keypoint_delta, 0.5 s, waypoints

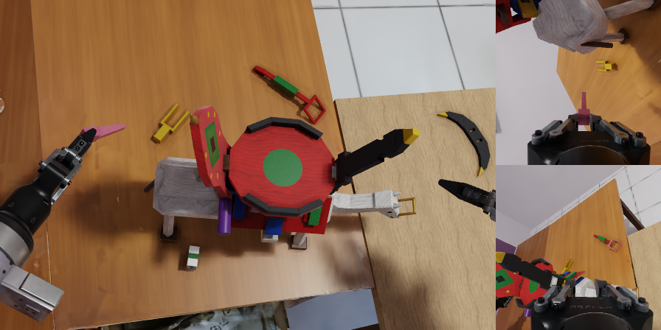R 343 621 217, -63 56 54, 71 69 13, 28. L -110 721 296, 37 41 84, -43 87 -23, 17. Camera 872, 13 93 35, 99 -14 0

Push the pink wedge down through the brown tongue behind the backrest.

R500500500497496500504502501 L482510514577418493569457457
